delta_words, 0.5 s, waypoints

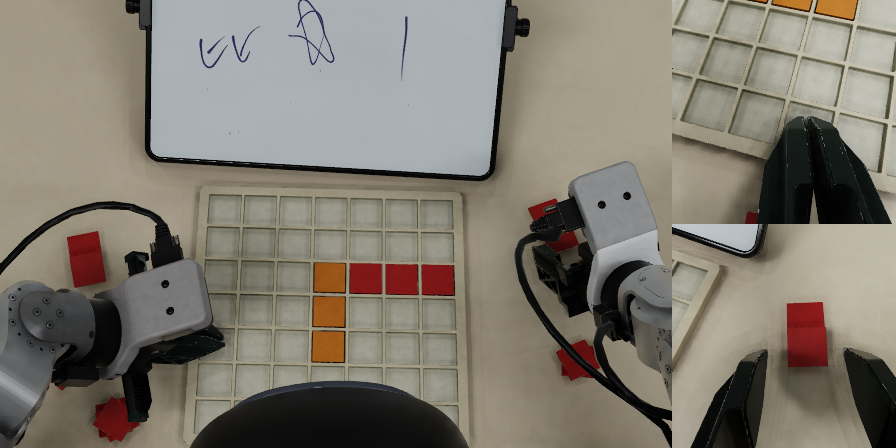R 203 845 343, -25 71 66, 94 1 35, 46. L -83 850 260, 69 70 17, 23 1 -97, 2. Camera 864, 2 92 39, 100 -2 0

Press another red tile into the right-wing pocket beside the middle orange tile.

R right 1 down 7 away 5 tipnear 1 close 13 L down 3 near 3 tipnear 1
